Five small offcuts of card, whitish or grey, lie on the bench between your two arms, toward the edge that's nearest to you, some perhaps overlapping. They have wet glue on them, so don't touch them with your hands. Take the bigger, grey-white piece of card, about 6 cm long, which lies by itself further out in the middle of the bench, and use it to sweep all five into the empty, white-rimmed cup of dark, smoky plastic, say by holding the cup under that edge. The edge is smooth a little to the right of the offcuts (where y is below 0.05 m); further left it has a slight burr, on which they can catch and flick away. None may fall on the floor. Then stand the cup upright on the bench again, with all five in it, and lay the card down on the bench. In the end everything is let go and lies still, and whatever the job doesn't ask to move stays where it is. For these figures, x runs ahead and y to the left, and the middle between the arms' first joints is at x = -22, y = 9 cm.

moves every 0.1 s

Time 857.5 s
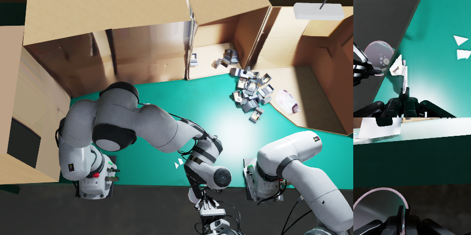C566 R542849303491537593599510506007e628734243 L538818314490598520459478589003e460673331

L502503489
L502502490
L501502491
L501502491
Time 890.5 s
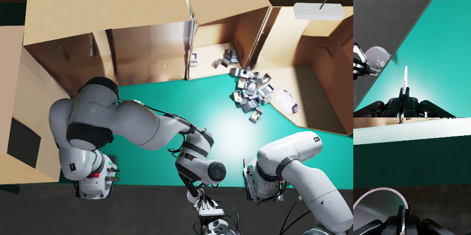C566 R540849303491537593599510506007e627734243 L528804316487597518444478580003e446664329

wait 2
R500500498 L495500507
R500501495 L490500513502502501498
R501502489 L479501530504504501498
R502503482 L467501545505506502498
R502500474499500500493 L455500563507508502498
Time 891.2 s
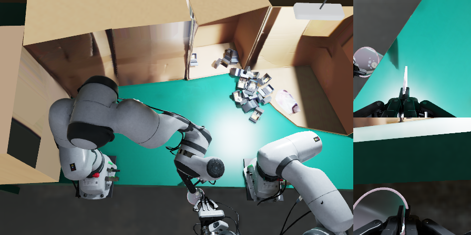C566 R540849300490537592599510506007e627734243 L523806322484597520447475581003e445663330

R504497469498500499493 L448496576509510501498
R503488468496501499493 L443493582510511500498
R503478469493501499493 L440491582510511499498
R501462473489502499493 L439490580510511499498
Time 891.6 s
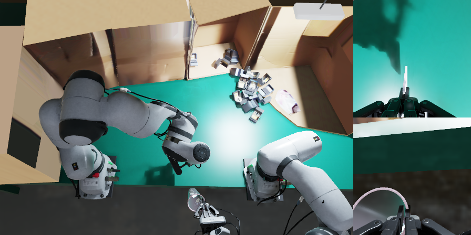C566 R540848292489541590599511507007e629731244 L509808344482594528455467583003e438660332

R502449478486502499493 L439491578510512500498
R503435486483501498493e519424519 L439491577510512500498
R505428492480500496493 L440492575510512500498
R507423497479500495493 L441493574509512500498
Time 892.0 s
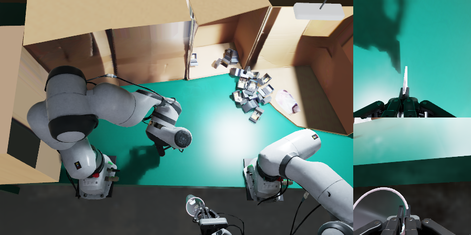C566 R537831286487553584599515506007e633714248 L493808368482591538465458584003e429657333

R509422500478500495493 L442494572508512501498
R510423502480499495493 L446496564508511501498
R509424503482498495493e524425555 L451498556509510501498
R508426505486498494493e527440555 L465501536510507501498
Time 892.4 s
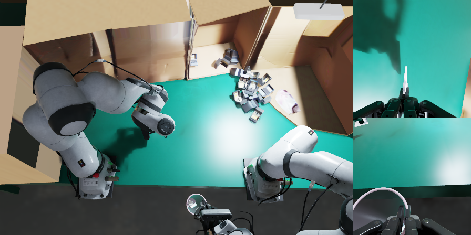C566 R537807286487567573599515503007e640692261 L478809389483586547475450583003e425657337

R506426505489497495493 L477504519511505500498
R504425506493497495493 L489508503511503500498
R501424506495496496493 L494513496512502501498
R499431511496497497493 L497517493512501501498
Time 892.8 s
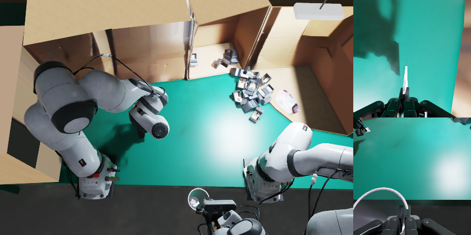C566 R537785288488573567599513504007e648681274 L473810393482581556478441578003e426657338

R497438516496498498493 L500519492511501501498
R495450530497501498493 L503518494509501501498
R493458542497503499493 L505516497508501500498
R490469557497506499493e508508496 L505513499506501500498
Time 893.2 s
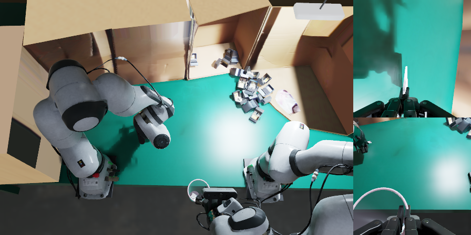C566 R536772296492577564599511500007e651677281 L473815392480576562480435573003e433659341

R489477568497508500493e503510489 L504510499504501499498
R487483574498508501493 L503507499503502498498
R484487577499508502493 L503504499502502498498
R486492573500506502493 L502502499502502498498
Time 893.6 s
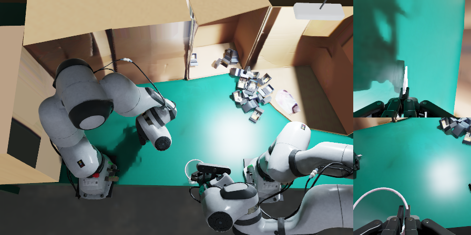C566 R534771317499579561599509489007e648676280 L473817392480575563480434572003e436661343

R488495567500504502493 L502501499502501498498
R491500556 L502500499502501498498
R493504547 L501500499502501498498
R494507536e486504486 L501501499502501498498
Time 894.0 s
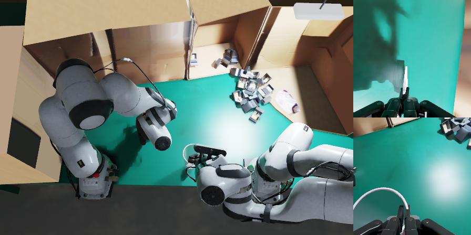C566 R533775333501580561598510485007e642676277 L474817392480575563480434572003e436661343

R494509528e484503488
R493508518 L499501498
R492508510 L499500497
R491506504 L498500498
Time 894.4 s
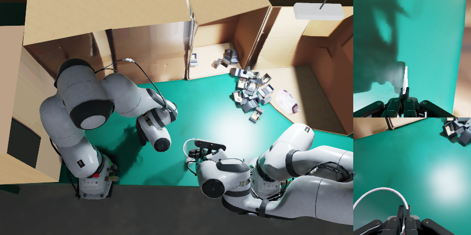C566 R533778339500578562598511486007e640676275 L474817392481574564480433571003e437661343

R491505500 L498499499
R491502499 L498499499
R491501498 L498499500
R491499498
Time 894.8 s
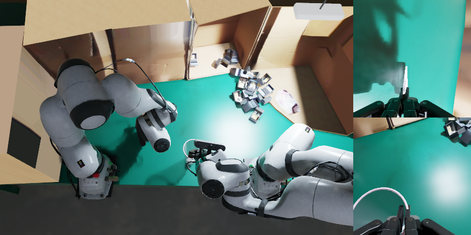C566 R533780340500578562599511487007e639676274 L474818391481574564480433571003e437661343

R491498499
R491498499
R491498499
R492498499
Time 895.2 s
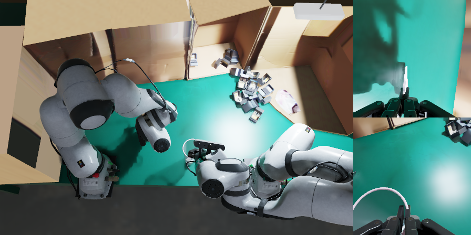C566 R532780340499578562598511487007e638676274 L474818391481574564480433571003e437661343

R493498497
R495498496
R497499497
R500500498
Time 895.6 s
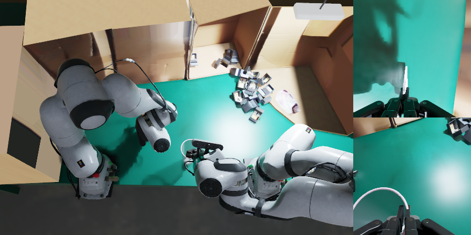C566 R530779339499579561598511487007e637676274 L474818391481574564480433571003e437661343

hold
R502500500
R502500500
R502500500
R502500500
hold
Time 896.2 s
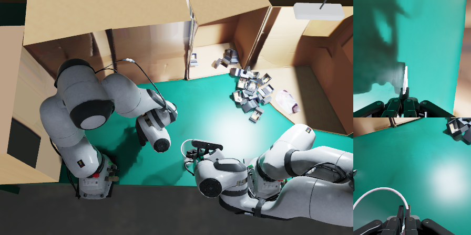C566 R531780339500579561599511487007e636676274 L474818391481574564480433571003e437661343

hold
hold
hold
hold
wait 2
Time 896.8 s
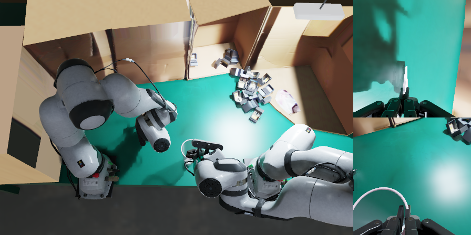C566 R531780339500579561599511487007e637676274 L474817392482574565480433571003e436661343

hold
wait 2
R500499500500501500529 L500500499500501500514
R500499500500501500529 L501500499500501500512
R500499500500501501529 L500500499500500500512
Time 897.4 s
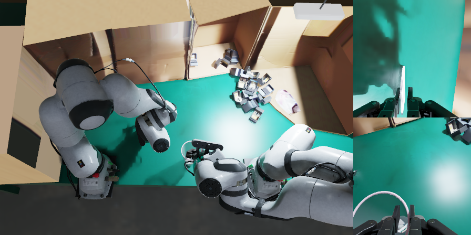C566 R531780339500579561599510486026e637676274 L474817392482574565480433571014e436661343

R500499500500501501517
hold
hold
hold
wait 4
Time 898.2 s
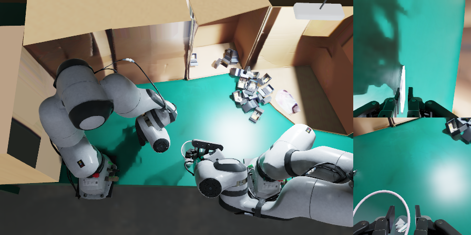C566 R531780339500579561598511486036e637676274 L474817392482574565480433571014e436661343

hold
R500498501 L500500499
R500497500 L500499499
R500490498 L501494495
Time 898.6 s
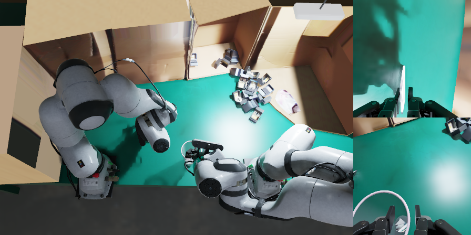C566 R531780339500579561598511485036e637676274 L474817391482574565480433571014e436661342

R500482495 L502490491
R499473492 L503484486
R499467491 L503479482
R500461491502497500500 L503470483500501502505
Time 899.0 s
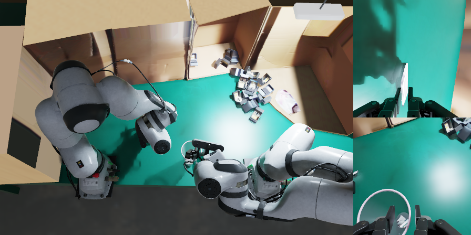C566 R531774336501580559598511483036e640676275 L475814388482575564478433571014e433659339

R500457493503497500500 L501463485500502502505
R501450495503496499500 L500455489500502502513
R501446496503496499500 L499448491501502502508
R500452499503496499500 L498454494501502502510
